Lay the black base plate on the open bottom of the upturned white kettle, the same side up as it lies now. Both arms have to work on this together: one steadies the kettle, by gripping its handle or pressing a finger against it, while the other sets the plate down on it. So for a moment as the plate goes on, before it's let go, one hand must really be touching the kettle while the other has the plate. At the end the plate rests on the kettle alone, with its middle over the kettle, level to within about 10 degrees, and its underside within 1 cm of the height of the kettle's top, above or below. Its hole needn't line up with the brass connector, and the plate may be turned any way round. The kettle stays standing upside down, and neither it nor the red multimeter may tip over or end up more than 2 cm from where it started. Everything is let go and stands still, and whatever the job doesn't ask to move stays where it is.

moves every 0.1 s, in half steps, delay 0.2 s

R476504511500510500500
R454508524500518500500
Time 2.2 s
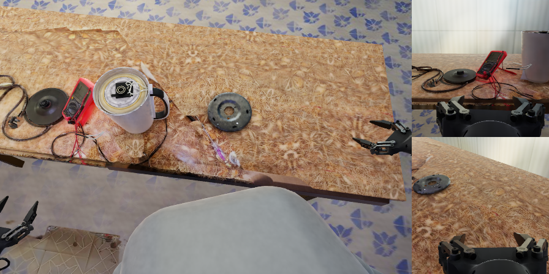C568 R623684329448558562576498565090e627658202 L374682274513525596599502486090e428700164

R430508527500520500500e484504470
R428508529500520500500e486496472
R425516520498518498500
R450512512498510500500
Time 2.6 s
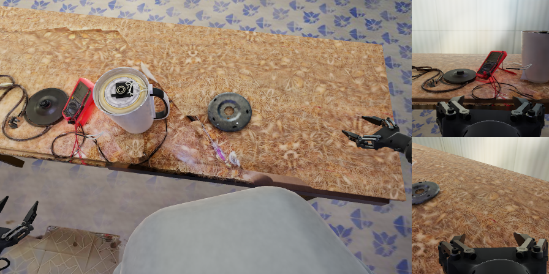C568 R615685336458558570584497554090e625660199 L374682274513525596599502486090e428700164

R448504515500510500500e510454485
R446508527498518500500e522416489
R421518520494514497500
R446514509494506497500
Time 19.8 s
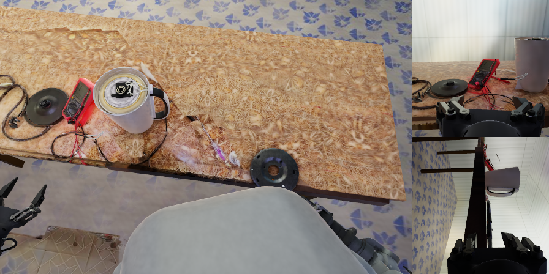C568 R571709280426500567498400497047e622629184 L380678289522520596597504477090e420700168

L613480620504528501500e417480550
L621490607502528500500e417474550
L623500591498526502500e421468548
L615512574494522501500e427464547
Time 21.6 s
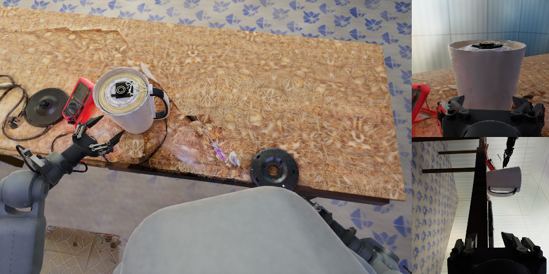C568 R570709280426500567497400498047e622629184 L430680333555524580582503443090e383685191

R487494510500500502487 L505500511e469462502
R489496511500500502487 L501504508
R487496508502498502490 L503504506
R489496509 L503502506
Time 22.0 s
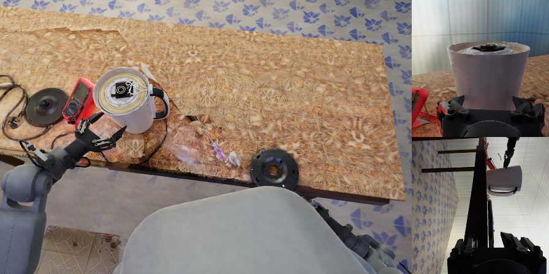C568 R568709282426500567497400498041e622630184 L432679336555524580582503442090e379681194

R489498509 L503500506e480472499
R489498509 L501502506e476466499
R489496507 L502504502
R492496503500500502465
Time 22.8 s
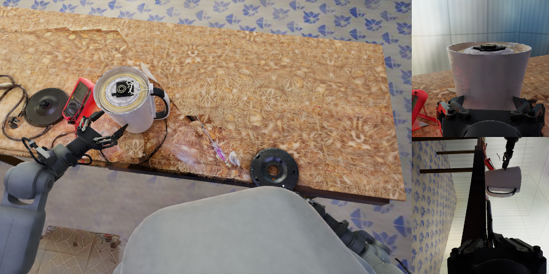C568 R566709285425499566498400497013e622631185 L432679337555523580582503442090e376677195

R498500500500500500488
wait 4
R498476502
R496454503500498500490
R486420514500490500490
R475402525500482500490
R455400538502476500490e524430550
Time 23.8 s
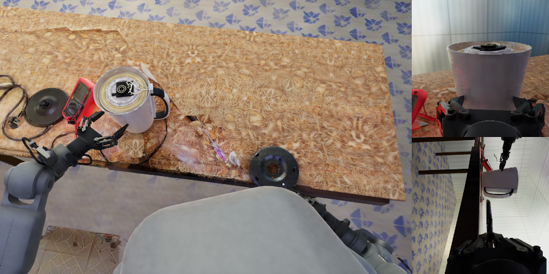C568 R565703286424499565499400498013e623627186 L432680337555524580582503442090e376677195

R444410545500474500490e530438564
R428420545500472500490
R423424546502474498490
R419426550502478500490e527474568
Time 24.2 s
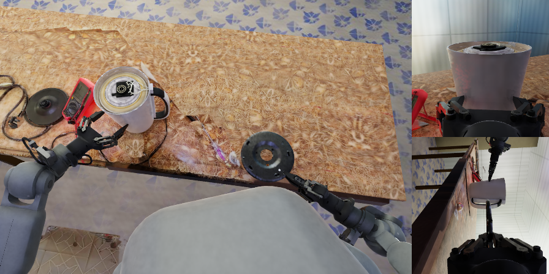C568 R556685294415500553499400498013e626616194 L432680337555524580582503442090e376677195

R417428552502480500490e530476579
R420448538500480500490
R432454529502484500490
R440458528502488500490
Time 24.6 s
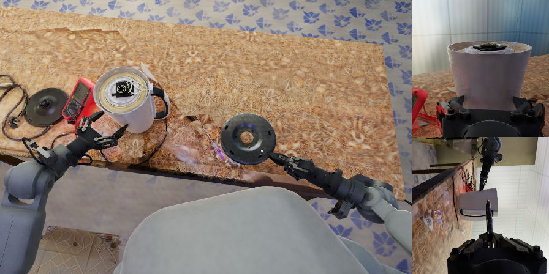C568 R542671304409500542499400498013e631612205 L432680337555524580582503443090e376677195

R459472517502492502490e510488544
R457474517502492502490e510488548
R449476524498492500490
R436464528502490500490
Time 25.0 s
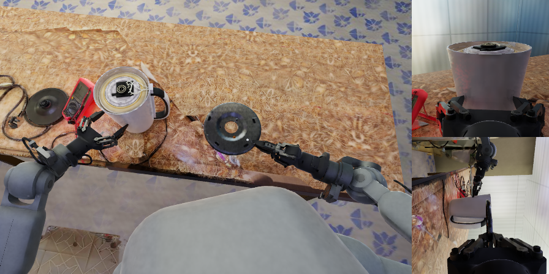C568 R531665310406500535499400498013e635613215 L432680337555524580582503443090e376677195

R457472517502494500490
R458474515502494500490
R447472523
R434462528504494503490
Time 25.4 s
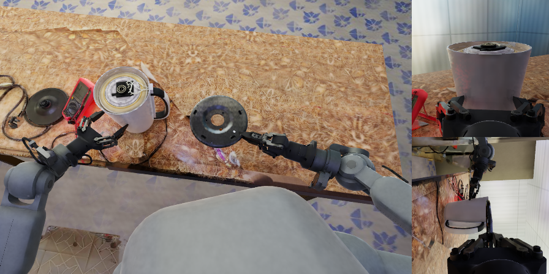C568 R523661314405500532499400498013e637615223 L432680337555524580582503443090e376677195

R454472514504492503490
R454474514504494503490
R444476525
R432468525502494502490
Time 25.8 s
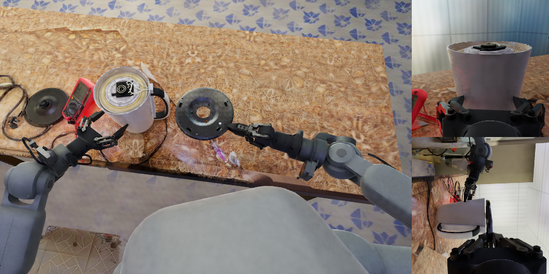C568 R513657319404500529499400498013e638620231 L432680337555524580582503443090e376677195

R452474510502494502490
R452476514
R443480523502498500490
R425474518502494502490
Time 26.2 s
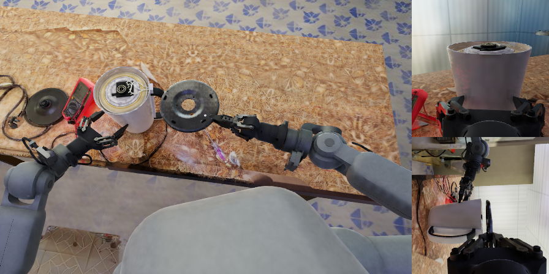C568 R502654324404501529499400498013e639626244 L432680337555524580582503443090e376677195

R452478512
R452482512
R441486520
R425482518
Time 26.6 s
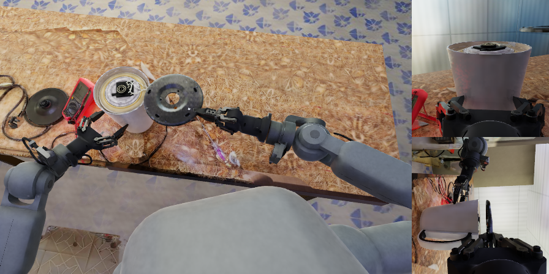C568 R491651327404501527499400498013e637631256 L432680337555524580582503443090e376677195

R449484507
R449488507
R439494516
R424492514
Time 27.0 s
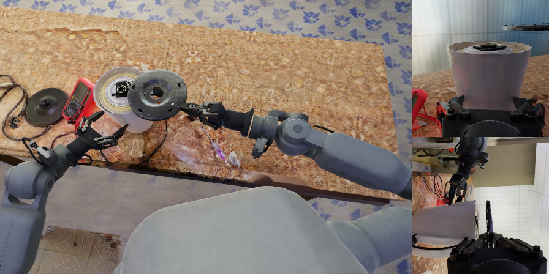C568 R480650330404501527499400498013e633637268 L432680337555524580582503443090e376677195

R449490507
R453494504
R450500512
R447502507502500502490
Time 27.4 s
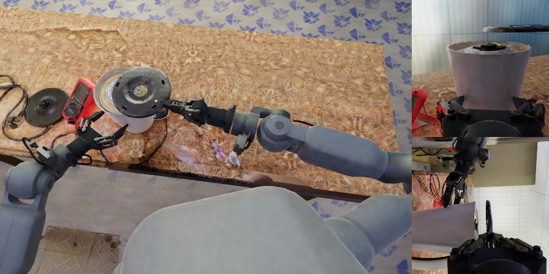C568 R470650332404500526499400498013e628641279 L432680337555524580582503443090e376677195

R461500503
R471508502
R479514507500500498490
R483516508
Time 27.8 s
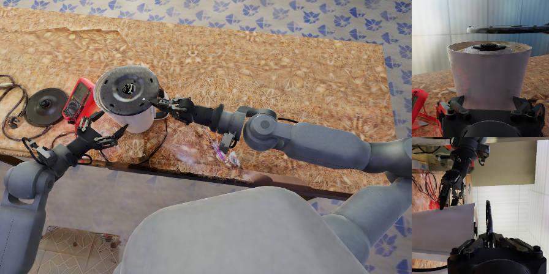C568 R461651333404499527500400497013e622644287 L432680337555524580582503443090e376677195

R487512506
R491508505
R496508503
R497508504
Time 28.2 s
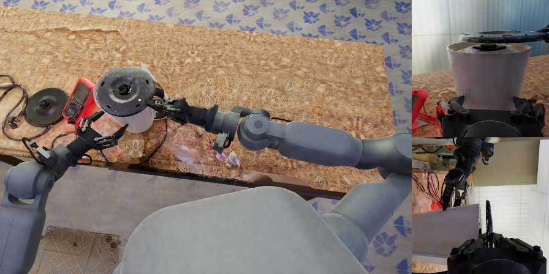C568 R458654334404500527499400498013e620646290 L432680337555524580582503443090e376677195

R499512506
R499512506
R499510504
R499506504
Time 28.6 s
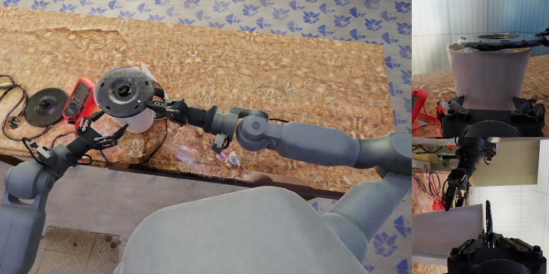C568 R458656334404500527499400498013e619647291 L432680337555524580582503443090e376677195

R501504504
R501504504
R501504504
R501504504
R502504502
R502504502
hold
R502502502500502498525
R502502502500502498525
R500496498500500500521
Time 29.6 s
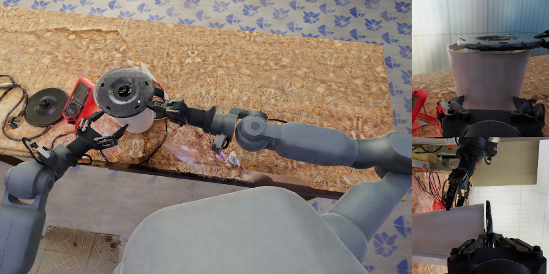C568 R457657335404501527499400497015e619647291 L432680337555524580582503443090e376677195

R499494496500498500507
R498494498
R500494500
R500496500
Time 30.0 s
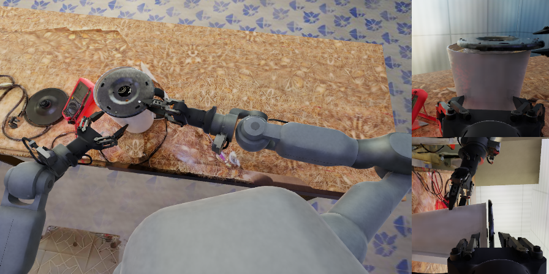C568 R457657335404501527498400498036e619647291 L432680337555524580582503443090e376677195

R517498494 L495496493
R530498490 L492494487
R531500492 L491494489
R527502493 L491492489e486468482
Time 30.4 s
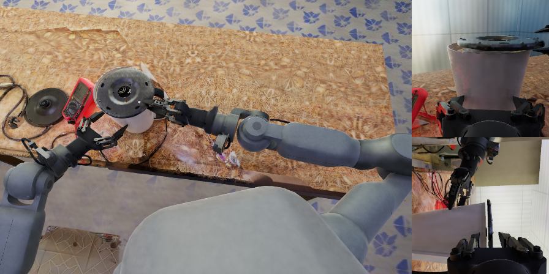C568 R459657334404501527498400497036e620646289 L432680336555524580582503443090e376676194

R523504493 L492492487e484462482
R519504494 L489494489
R517504494 L493496491
R513504494 L493494493
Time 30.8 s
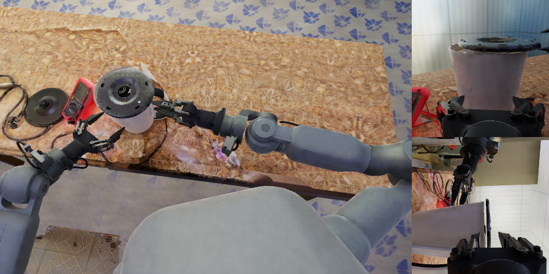C568 R465656333404501527498400497036e624644284 L430679334555524580582503442090e374671191

R511504493 L495494493
R509504493 L495494493e491478491
R509506493 L497494494e489474491
R511506495 L495496495
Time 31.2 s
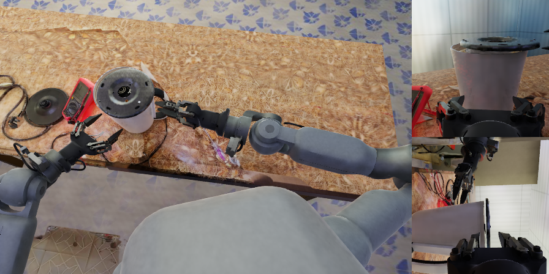C568 R467656332404501527498400497036e626643282 L429679332555524580582503442090e374670189

R506506497 L496496497
R503504496 L498494500
R501504496 L500496500
R501504496 L500496500
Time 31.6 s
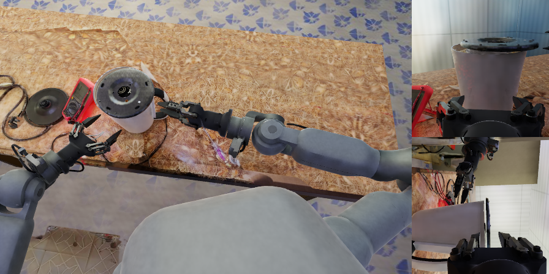C568 R468656332404501527498400497036e627642280 L428678332555524580582503443090e373667188

R500506498 L500496500
R498504498
R498504498
hold
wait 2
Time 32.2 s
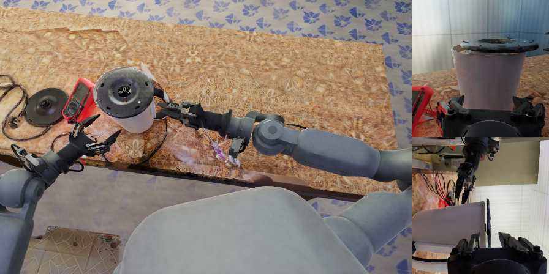C568 R468656332404501527498400497036e627642280 L428678332555524580582503443090e373667188

hold
hold
hold
hold
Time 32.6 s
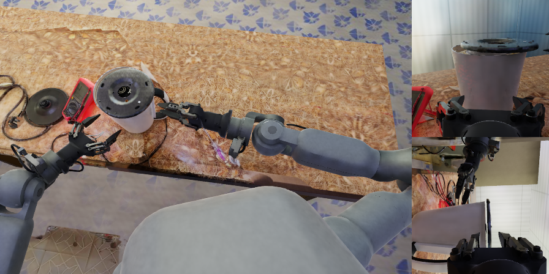C568 R468657331404501527498400498036e627642280 L428678332555524580582503443090e373667188

hold
hold
hold
hold
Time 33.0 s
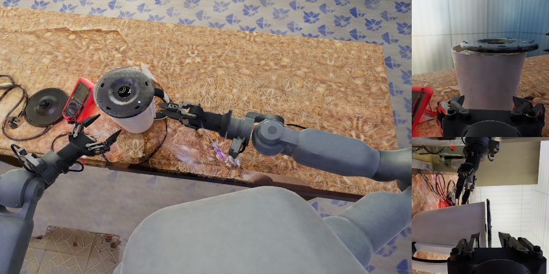C568 R468657331404501527498400498036e627642280 L428678332555524580582503443090e373667188

hold
hold
hold
hold
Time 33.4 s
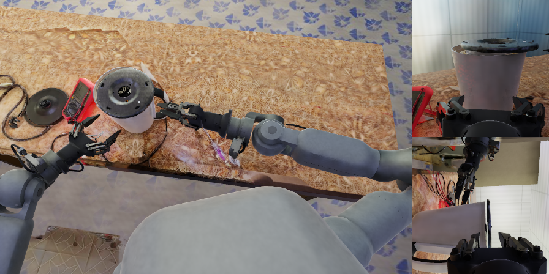C568 R468657331404501527498400498036e627642280 L428678332555524580582503443090e373667188

done
